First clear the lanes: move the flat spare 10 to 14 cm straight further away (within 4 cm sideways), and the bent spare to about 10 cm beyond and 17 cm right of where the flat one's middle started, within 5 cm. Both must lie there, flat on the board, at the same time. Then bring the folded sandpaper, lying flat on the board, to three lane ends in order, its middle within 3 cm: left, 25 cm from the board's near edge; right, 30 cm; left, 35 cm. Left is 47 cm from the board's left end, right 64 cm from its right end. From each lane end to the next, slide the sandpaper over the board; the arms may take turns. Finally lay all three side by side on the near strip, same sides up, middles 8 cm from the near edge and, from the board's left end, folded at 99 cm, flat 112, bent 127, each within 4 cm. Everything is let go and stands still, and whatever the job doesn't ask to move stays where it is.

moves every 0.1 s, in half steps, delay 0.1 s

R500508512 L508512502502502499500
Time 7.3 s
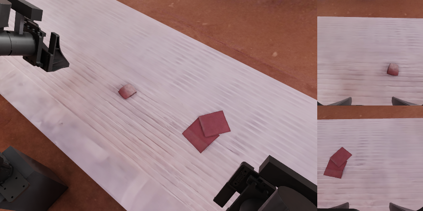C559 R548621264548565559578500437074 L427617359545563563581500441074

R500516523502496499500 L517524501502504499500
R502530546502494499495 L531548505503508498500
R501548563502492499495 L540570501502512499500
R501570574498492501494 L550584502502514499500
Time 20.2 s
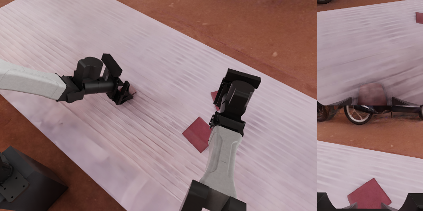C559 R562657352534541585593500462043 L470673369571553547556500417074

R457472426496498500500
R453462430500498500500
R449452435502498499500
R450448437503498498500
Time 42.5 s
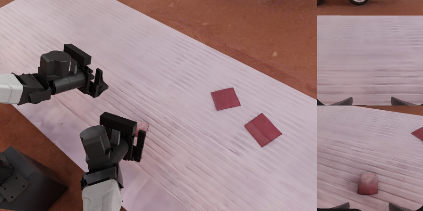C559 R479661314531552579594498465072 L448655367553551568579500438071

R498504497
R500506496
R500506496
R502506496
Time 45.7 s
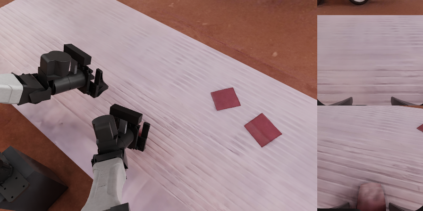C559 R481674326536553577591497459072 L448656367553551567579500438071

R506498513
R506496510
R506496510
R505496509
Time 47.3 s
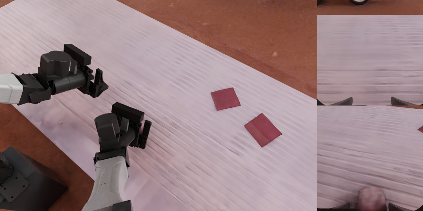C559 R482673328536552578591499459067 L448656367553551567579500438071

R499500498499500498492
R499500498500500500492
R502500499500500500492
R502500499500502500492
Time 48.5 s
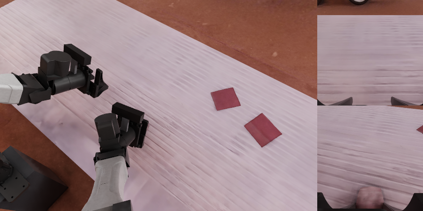C559 R483674328537552577591498458048 L448656367553551567579500438071

R584494446498518497500
R596494439499518498500
R593494441500516500500
R588494444502514499500
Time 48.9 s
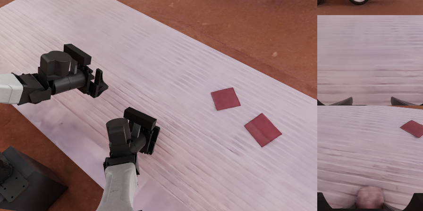C559 R494673321543553573587496451048 L448656367553551567579500438071

R582494446502510499500
R576494449502508499500
R576494449502508499500
R575494450503506501500
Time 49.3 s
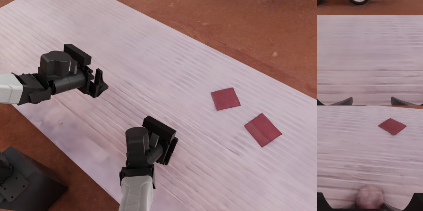C559 R506673314549553569583496445048 L448656367553551567579500438071

R574494448503506501500
R574494448501506502500
R574494448502506499500
R572494449502504499500
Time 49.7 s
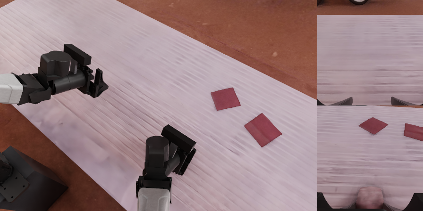C559 R519673307554553566579496439048 L448656367553551567579500438071

R570496450503504501500
R570498450503504501500
R570498450503504501500
R569500448502504499500
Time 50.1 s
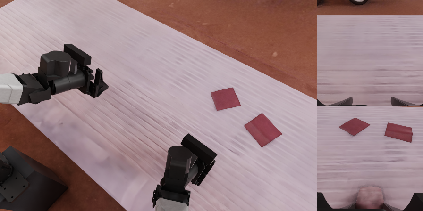C559 R534674298558553562575496434048 L448656367553551567579500438071

R569502448500504500500
R568504447500504500500
R568504447500504500500
R566506443499504498500
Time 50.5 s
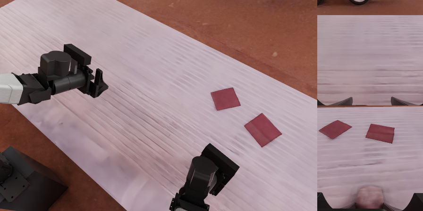C559 R547674292561552560571498429048 L448656367553551567579500438071

R566508443497504499500
R565510442497504499500
R565510442496504500500
R565512442496504500500
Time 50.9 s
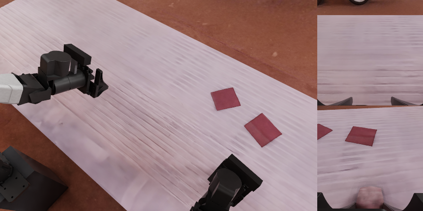C559 R559674284565551556566498425048 L448656367553551567579500438071

R563510445496504500500
R564510447497504502500
R566510450498504501500
R570510453498504501500
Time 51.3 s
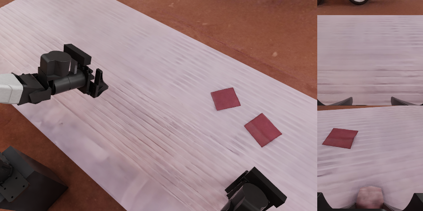C559 R571674275568552552562498421048 L448656367553551567579500438071

R569510456498502501500
R569510456498502501500
R569510456498504501500
R569510456497504502500
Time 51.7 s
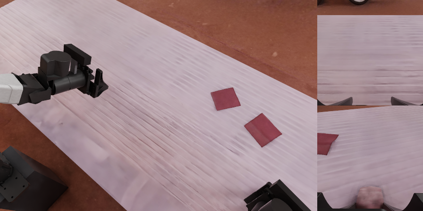C559 R584674268571551549558498418048 L448656367553551567579500438071

R567510457497504502500
R567510457497504502500
R566510455498504504500
R566510455498504504500
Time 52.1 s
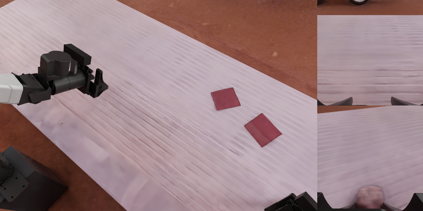C559 R595674261574551544553498415048 L448656367553551567579500438071

R566510455498504504500
R566510458499504503500
R566510458499504503500
R566510458499504503500
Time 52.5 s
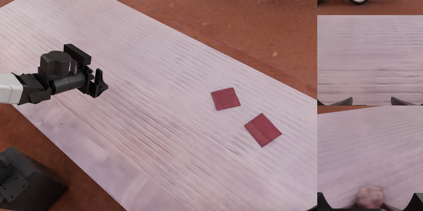C559 R609674252576551540548497412048 L448656367553551567579500438071

R542512472
R537512475500500504500
R531512478500500504500
R536512478
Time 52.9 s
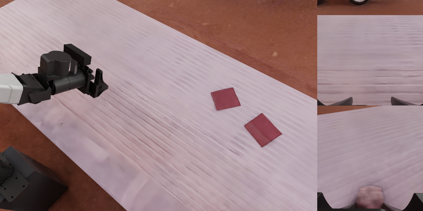C559 R618674247578551537544497410048 L448656367553551567579500438071

R525512480
R519512481
R516510488500498504500
R517508490
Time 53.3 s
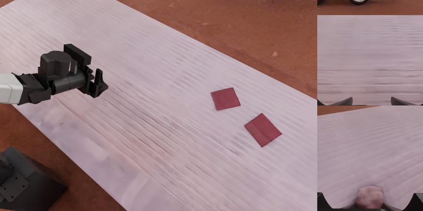C559 R623674244578551536543498410048 L448656367553551567579500438071

R516508488
R513508487
R510510489
R509508492501496506500
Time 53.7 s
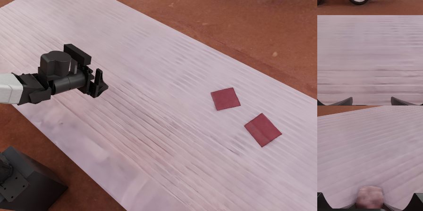C559 R627673242578551536543498410048 L448656367553551567579500438071

R511508491501496506500
R507506493502496503500
R501508495
R496512498
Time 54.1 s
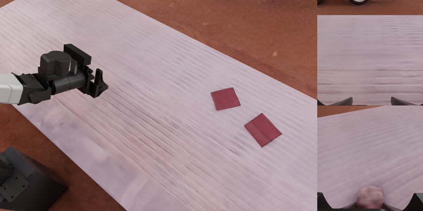C559 R629672241578552537543499410048 L448656367553551567579500438071

R496512500
R496512500
R497512499
R496512498
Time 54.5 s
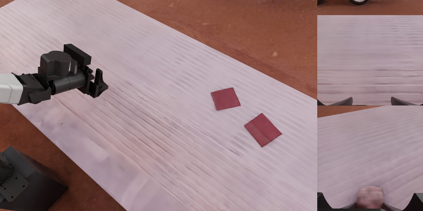C559 R629673241577552537544500410048 L448656367553551567579500438071

R496510498
R498506497
R499504498
hold
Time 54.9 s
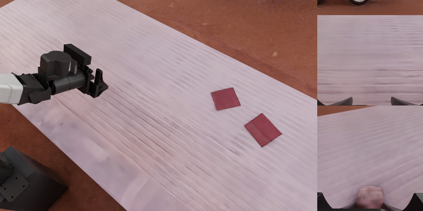C559 R629674241576552538545500410048 L448656367553551567579500438071

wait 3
R489496509501496502500
R477492516504492502500
R459492532504490502500
R440492548504488502500
R422492560503488505500
R412492575503486505500
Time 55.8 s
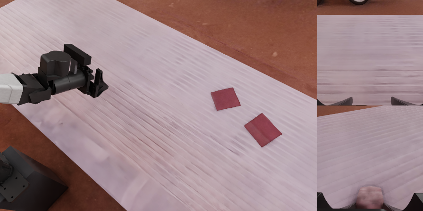C559 R627674242576551540546500411048 L448656367553551567579500438071

R411492578503488505500
R414492571503492505500
R417492564503494505500
R416492563503496505500
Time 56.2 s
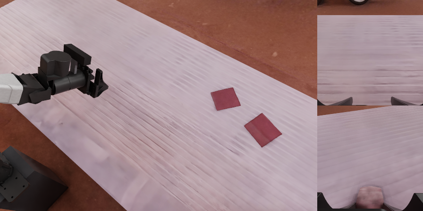C559 R613674254572552546554500416048 L448656367553551567579500438071

R416492563502496503500
R416492563502496503500
R417492560502496503500
R418492557505496504500
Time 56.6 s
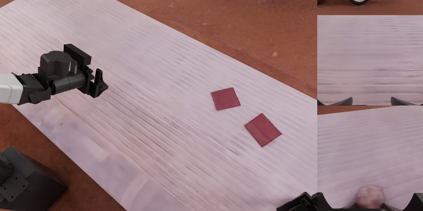C559 R603674262570552549557499418048 L448656367553551567579500438071

R418494557505496504500
R418494557505496504500
R417496560503496505500
R416496558503496505500
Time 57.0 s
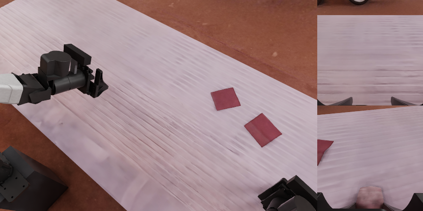C559 R591674273568552552561499421048 L448656367553551567579500438071

R415496557503498505500
R416498554503498505500
R416498554503498505500
R415500552503498505500
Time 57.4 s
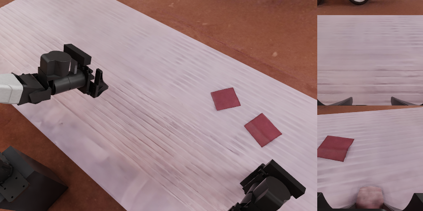C559 R580674283566552555565499424048 L448656367553551567579500438071

R415500552501496506500
R414502550501496506500
R415502549501496506500
R417504548499498505500
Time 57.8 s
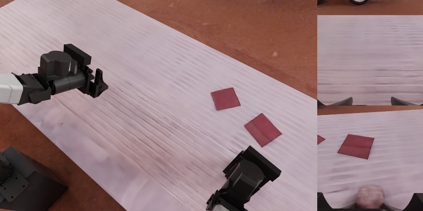C559 R568674293563551559569500427048 L448656367553551567579500438071

R420504549499498505500
R422504552499498505500
R426504555500498504500
R428504555500498504500
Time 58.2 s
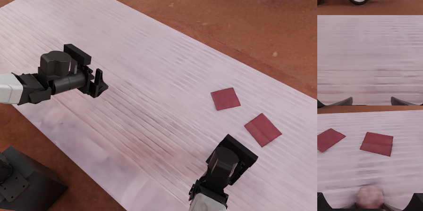C559 R556674301560551562572500430048 L448656367553551567579500438071

R427504554
R426504555499498505500
R424504556499498505500
R423506554499498505500
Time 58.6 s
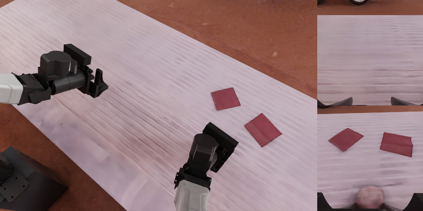C559 R545674311558551564574500433048 L448656367553551567579500438071

R425506553498498504500
R425504553498498504500
R425506553498496504500
R424504551
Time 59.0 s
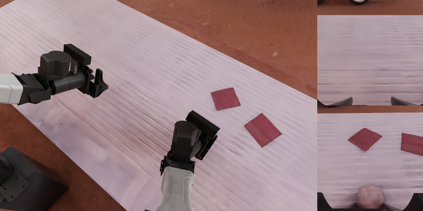C559 R534674320555551566577500436048 L448656367553551567579500438071

R424506551498496504500
R424506551
R424504551498496504500
R423500550
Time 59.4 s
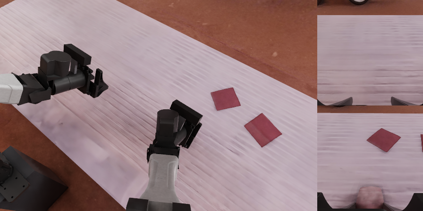C559 R524674330552551568579500439048 L448656367553551567579500438071

R427500545497500502500
R433498541
R453498526496506498500
R470500516496508498500
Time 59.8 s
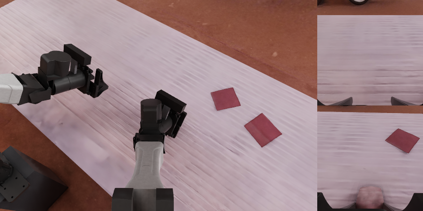C559 R513673338550552569581500442048 L448656367553551567579500438071

R486496504496508498500
R493492500497506499500
R493486497500506500526
R495480499500504500526
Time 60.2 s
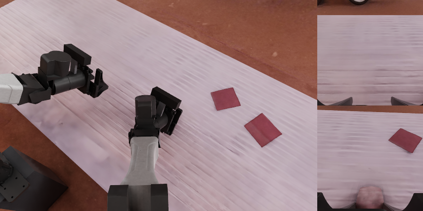C559 R511674339552553568580498440052 L448656367553551567579500438071

R492466498502504499518
R488454500
R485428495
R480404491
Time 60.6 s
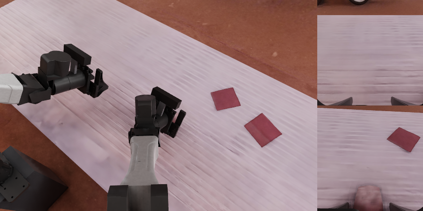C559 R511674338552554566580496440075 L448656367553551567579500438071

R496384482507502500500 L503500498
R512368481513502499500 L509500495
R542382481516502500495 L525500483
R564410478516502500495 L539500472
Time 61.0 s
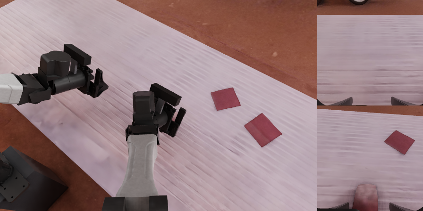C559 R511664336552555565580495440073 L448656367553551568579500438071

R583450468509500499494 L557500458
R588470467508500498500 L564500456
R579468475510496496494 L567502459498494501500
R571452482514492496500 L568504461498492504500
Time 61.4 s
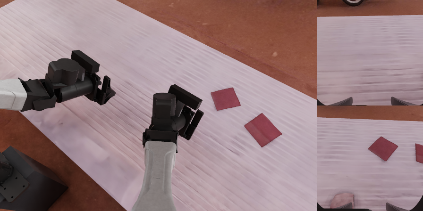C559 R525662329554555563578495438063 L457655359556550566576500435071

R569436491518492496500 L565508460498490504500
R572430491522492494500 L562510460498490504500
R575432492522492494495 L559512459498490504500
R574438487520492495495 L559512459498490504500
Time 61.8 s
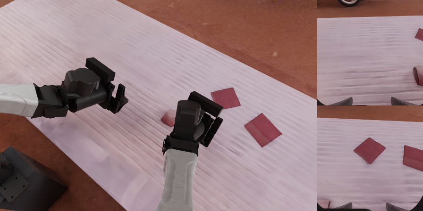C559 R538662325554554564578496438061 L469654350556551566576500435071

R574442487517492494493 L561510458498490504500
R574444487517492494500 L563510457498490504500
R572442487516492492493 L563512457498490504500
R572442487516492492500 L561514458499490505500
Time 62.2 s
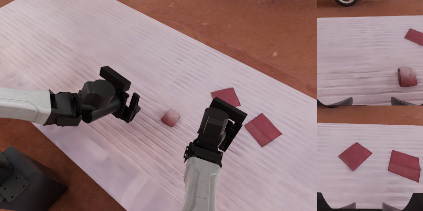C559 R552661321554553566579497438050 L480654342555551566576500435071

R572442487516492492495 L560516456499492505500
R573442486516492492500 L560516456499492505500
R573444486516494492495 L559516455499492505500
R571446490515494491500 L557518458499492505500
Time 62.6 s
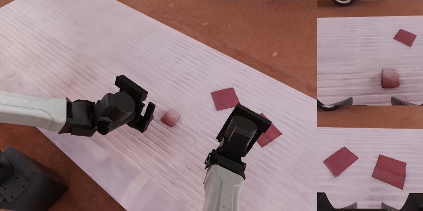C559 R565660316553551567579499439044 L491654334555551566577500436071

R549446500515494491500 L539520472499492505500
R540454508515492491500 L522534482500492507500
R535462511514492492500 L511544491500492507500
R535468511514494492500 L512548493500494507500
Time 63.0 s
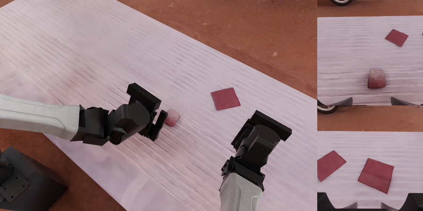C559 R574659312553549569579499439043 L498654328554551566577500437071

R536474509512496493500 L514544492500496504500
R530478510510498494500 L515528491
R517482513507498493500 L514518496
R510482517507496493500 L513514499
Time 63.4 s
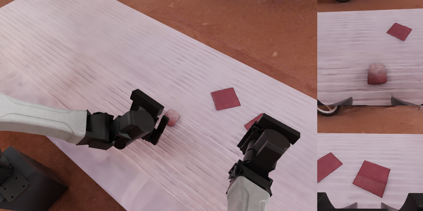C559 R579659311553548570580500440043 L498660327552553567578503437071

R509486518507496493500 L513514502
R509490515509498495500 L514516501
R511492514509500495500 L513520502
R512492512509500495500 L512520500
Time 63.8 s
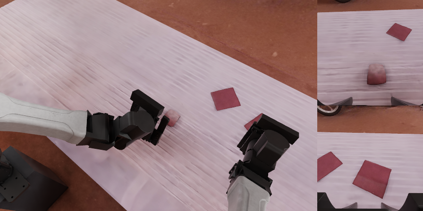C559 R579661312552547571581500441043 L498660327552553567578503437071

R511488510509500495500 L512518500
R507486507507500496500 L510516501
R506484506507500496500 L510516501
R504486507505500497500 L509516499
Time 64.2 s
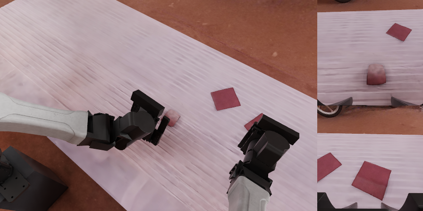C559 R580661312553546572581500441043 L499660327552553567578502437071

R504486507505500497500 L509518499
R503488505505500497500 L509514499
R503488505 L509504499
R502490503 L507494500
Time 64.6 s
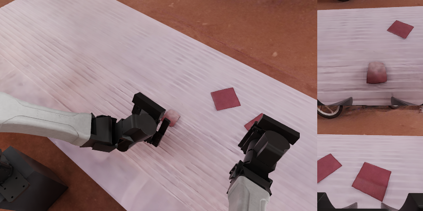C559 R580660313553545572581500441043 L499663327551554567578504438071

R501494502 L507488500
L504492500
L500496500
hold
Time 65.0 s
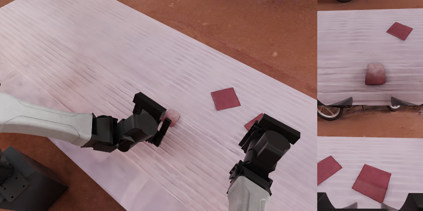C559 R580660313553543573581500441043 L500663327551553568579502438071

hold
L508502509
L518506517
L535514535
L544526546
L531528542
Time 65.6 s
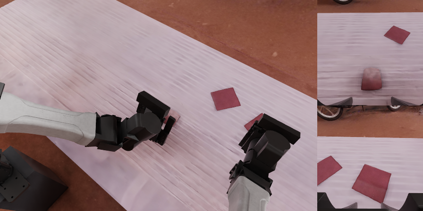C559 R580660313553543573581500441043 L504662328553551568579500439071

L523532542500502507500
L523530533499504505500
L528528527499506505500
L518528522499506505500
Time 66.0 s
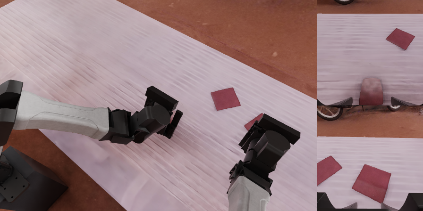C559 R580660313553543573581500441043 L509664334552551569580501440071

L509530518499506505500
L504532514499504505500
L506534513499504505500
L506534513499504505500
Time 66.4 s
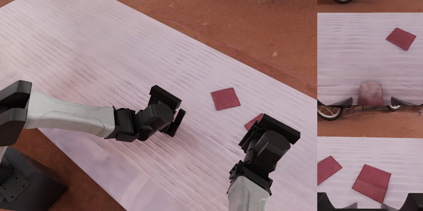C559 R580660313553543573581500441043 L512667337552551568579501439071

L505530511499504505500
L502528511499504505500
L502528511
L501524509
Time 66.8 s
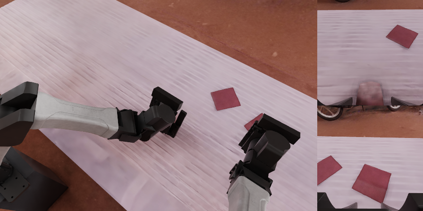C559 R580660313553543573581500441043 L513670337552552568579501439071

L500520507
L500516507
L498514508
L498514508
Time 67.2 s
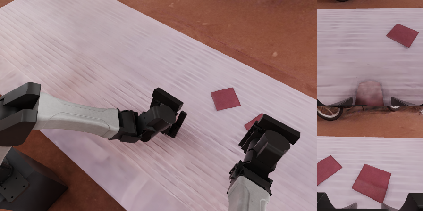C559 R580660313553543573581500441043 L513671337552552568579501439071

L497516507
L497514507
L498512504
L500506500
